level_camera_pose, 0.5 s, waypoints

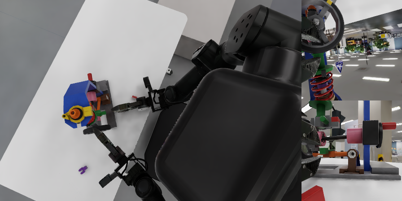R -179 898 113, -97 0 -22, 0 100 0, 25. L -237 808 19, -68 -7 73, 14 -99 4, 32. Camera 958, 0 98 18, 100 0 0
R455725278403500478500600500025 L441702255432493573514401504032

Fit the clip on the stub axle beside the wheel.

R455725278403500478500600499025 L448701242432501573510401510033
